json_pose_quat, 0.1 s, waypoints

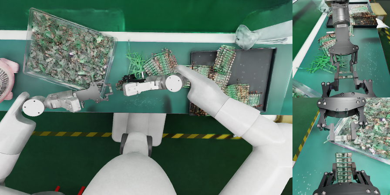R 296 96 80, -25 83 -50, 96 29 -1, 31. L 280 150 130, 26 -87 -42, -96 -28 0, 31. Camera 418 8 725, -25 -4 -97, 13 -99 0
{"right": {"position": [0.296, 0.096, 0.080], "rotation": [0.402, -0.518, -0.694, -0.295], "gripper": 0.031}, "left": {"position": [0.280, 0.150, 0.130], "rotation": [0.322, 0.675, -0.505, 0.430], "gripper": 0.031}}

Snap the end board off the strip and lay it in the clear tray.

{"right": {"rotation": [0.401, -0.518, -0.694, -0.299], "gripper": 0.000}, "left": {"position": [0.300, 0.197, 0.112], "rotation": [0.293, 0.708, -0.469, 0.439], "gripper": 0.000}}
